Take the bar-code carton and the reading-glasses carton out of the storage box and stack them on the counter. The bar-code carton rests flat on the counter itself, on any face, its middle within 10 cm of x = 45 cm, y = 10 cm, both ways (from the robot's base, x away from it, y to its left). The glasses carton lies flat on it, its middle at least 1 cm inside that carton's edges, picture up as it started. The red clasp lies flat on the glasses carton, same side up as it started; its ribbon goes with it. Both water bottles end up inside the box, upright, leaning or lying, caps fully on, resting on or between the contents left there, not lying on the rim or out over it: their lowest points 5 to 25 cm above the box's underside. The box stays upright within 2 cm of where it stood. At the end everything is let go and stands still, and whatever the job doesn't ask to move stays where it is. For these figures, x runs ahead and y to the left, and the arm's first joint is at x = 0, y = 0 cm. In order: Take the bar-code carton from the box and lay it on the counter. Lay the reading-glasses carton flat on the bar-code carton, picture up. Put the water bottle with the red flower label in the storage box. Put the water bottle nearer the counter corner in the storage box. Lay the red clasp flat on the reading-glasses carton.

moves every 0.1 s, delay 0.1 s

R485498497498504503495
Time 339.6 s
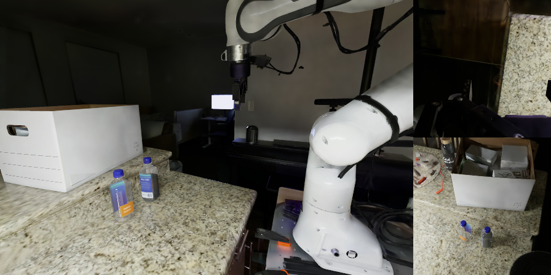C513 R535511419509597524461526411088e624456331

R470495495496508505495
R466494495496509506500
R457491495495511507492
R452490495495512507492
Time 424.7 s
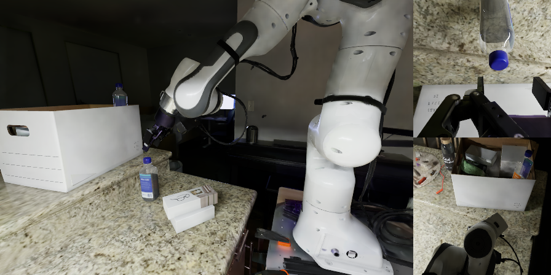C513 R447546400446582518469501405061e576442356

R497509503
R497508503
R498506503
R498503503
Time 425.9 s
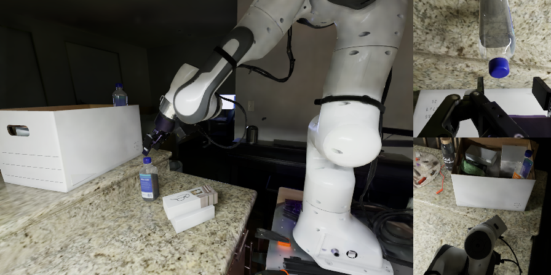C513 R446549401446582518469501405061e574443357

R499499502
hold
hold
hold
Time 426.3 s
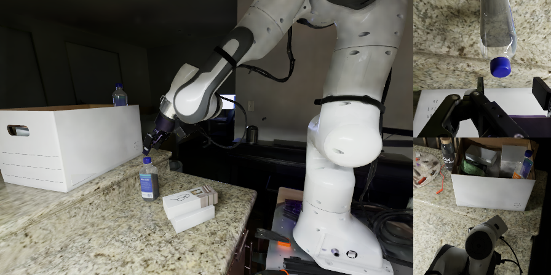C513 R446549401446582518468500405061e573443358

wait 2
R496507502
R492514504
R489522505
R487526506
R485526506
R483525507
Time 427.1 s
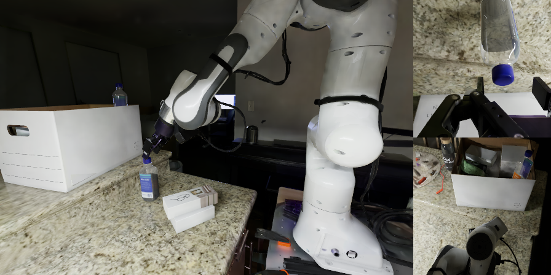C513 R445555402446582519467500405061e568444360

R482522507
R482520507
R485514506501499500460
R489508504501499500460
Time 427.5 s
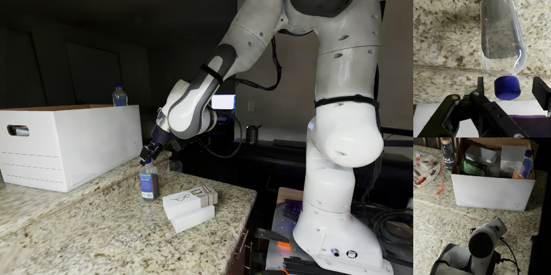C513 R441561403446582519467500406057e562446362

R493504503501499500460
R495500502501499500460
R496499502501499500464
R497499501501499500469
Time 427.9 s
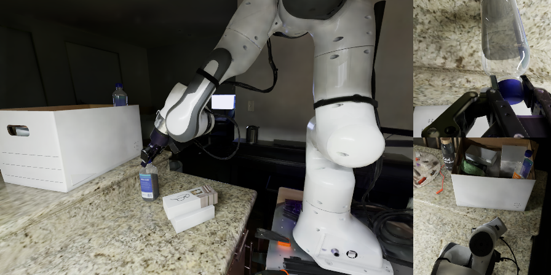C513 R440562404446582519467500406031e559446363

R497499501501499500470
R497499501501499500470
R497499502
R497499502
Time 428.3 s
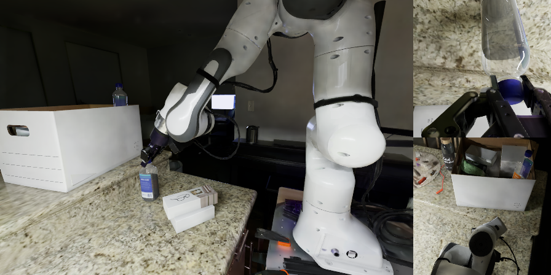C513 R440562404446582519467500406031e559446363

R497499502
R497499502
R497486502
R497473502
R498457501
R499442500
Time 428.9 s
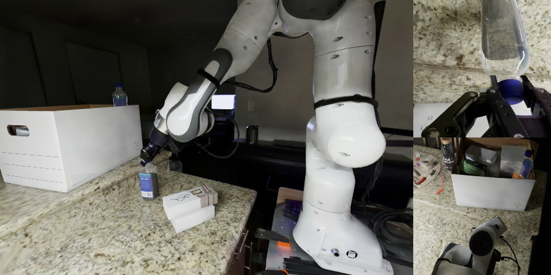C513 R439560405446582519468501405031e561446363

R502432498
R505427497
R507427497
R508429497
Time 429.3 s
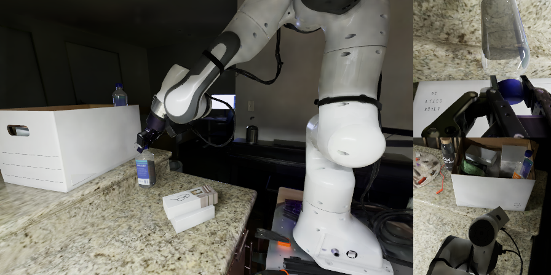C513 R438546405445581519468501405031e568444361

R507448497
R507466497
R506482497
R505491497
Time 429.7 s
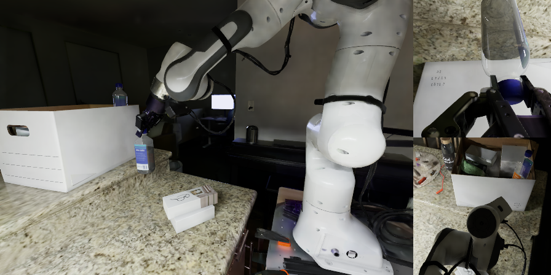C513 R439532405445581519468500405031e576442358

R504492497
R504492497
R503491498
R503491498
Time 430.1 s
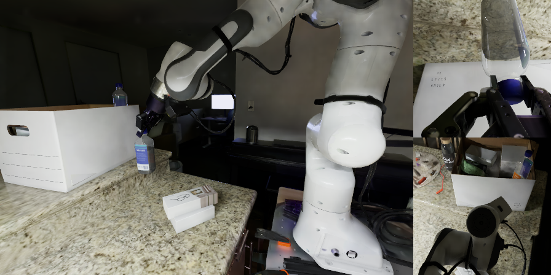C513 R439533405445582519468500405031e577442358

R503491499
R503491499
R503491498
R503491498
R503491498
R501473501
R500455505499500500490
R498434509
R497422511498501500490
R496418512
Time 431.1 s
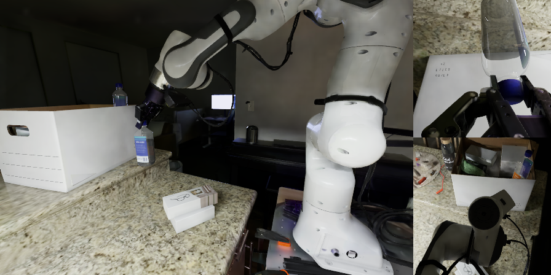C513 R438520407446582519466500406031e580442357

R495418511
R493420511498500500490
R492422511
R490423511497499500490
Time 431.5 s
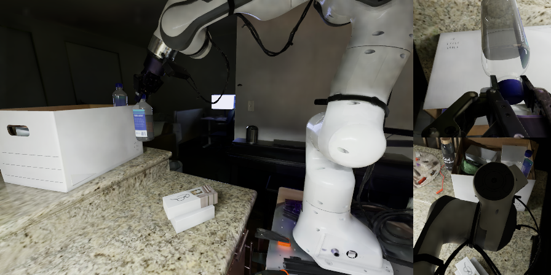C513 R438498411446582519465499406031e584442356

R489423511497499500490
R483425512497499500490
R476427513497499500490
R460439516497499502490
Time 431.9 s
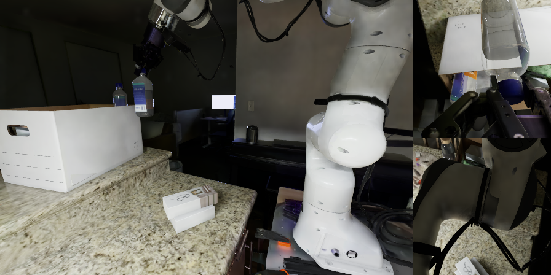C513 R439475415446582519463497407031e582442357

R446450519498499503490
R436470520498498503490
R432485520499498503490
R437495517499498503490
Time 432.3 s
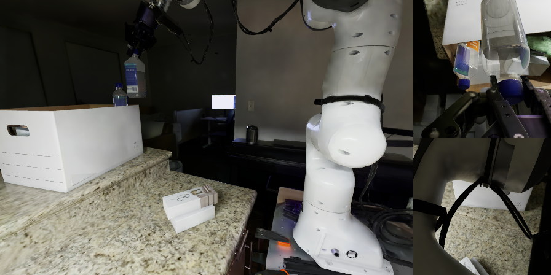C513 R428460421444581520461495408031e570444362

R439499516499498503490
R440499516499498504490
R446497514499498504490
R446498516499499504490
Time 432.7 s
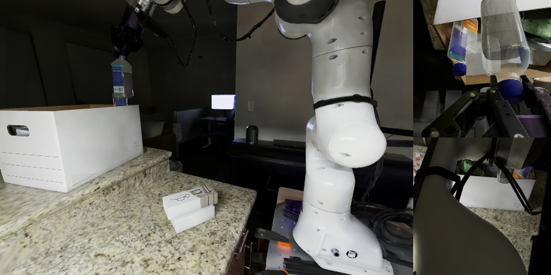C513 R416460425443579520461495408031e557448366

R445500517499499505490
R450500516499499504490
R455514514498499502490
R460526512497499500490
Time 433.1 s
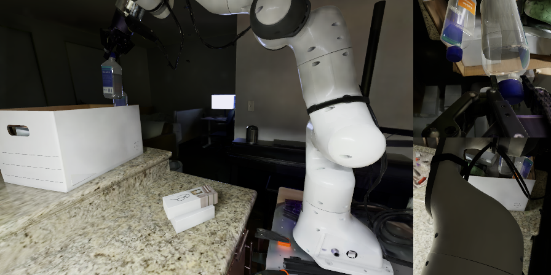C513 R403462430441578521461496408031e544455371

R467537510496498498490
R473541508495498497490
R481531505495498498490
R485527503495498499490
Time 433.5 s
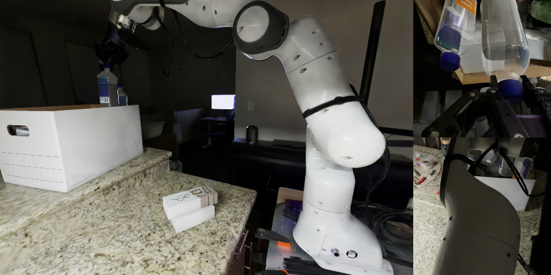C513 R396473433444581520460496408031e537460374

R488523501496498499490
R489519500496498499490
R490519500496498499490
R491518500496498500490
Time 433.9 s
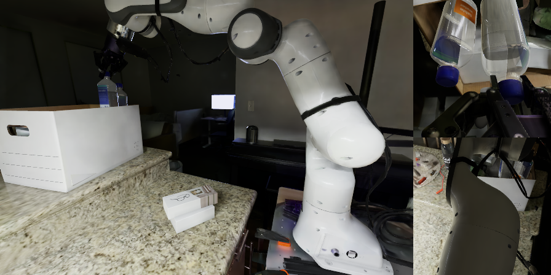C513 R395479433446582519460496408031e535463375

R491516500497498500490
R492512500497498501490
R492511500497498501490
R493511500497498501490
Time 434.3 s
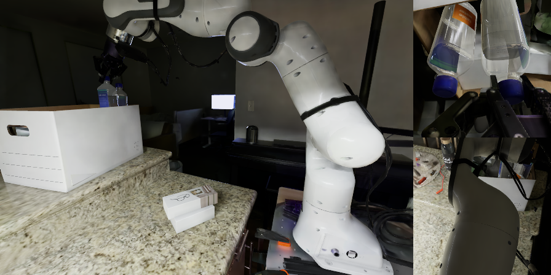C513 R394483433448583518460496408031e533464376

R493512500497498501490
R493513500497498501490
R493512500497498501490
R494510499497498502524
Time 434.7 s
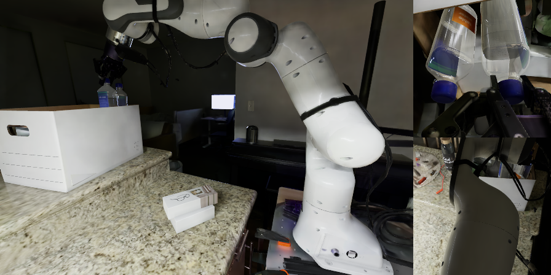C513 R394485434449584518460495408031e533464376

R494507499497498502524
R494505499498498502524
R494505499498498502515
R494507498497498502506
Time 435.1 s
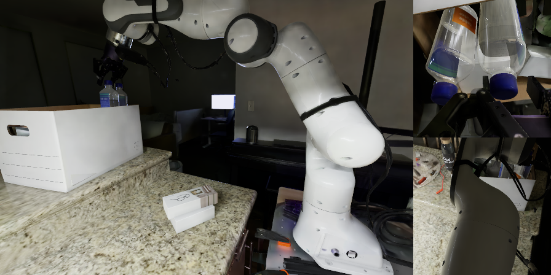C513 R393485434449584518460495408052e533464376

R495508499497498502500
R495509499497498502500
R495509499497498502500
R495509498497498501500
R495510498497498501500
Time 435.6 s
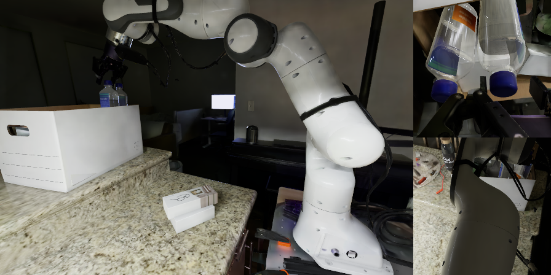C513 R393485434448583518460495408055e533464376

R495510498497498501500
R496510498497498501500
R496510498497498501500
R496510498497498501500
R496510498497498501500
R496510498497498501500
R496510499498498501500
R496508501
R497506501
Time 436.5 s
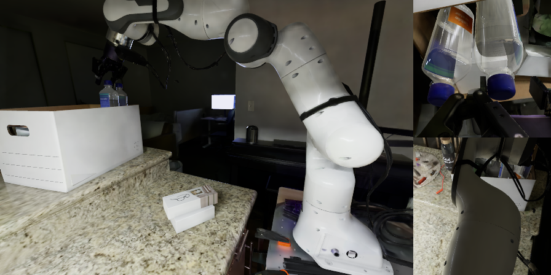C513 R393486433447584516461493408055e533464376

R497504500
R497503500
R498503500
R498503500
R498503501
R498503500
R498503500
R498503500
R498503501
R498503501
R498503501
R498502501
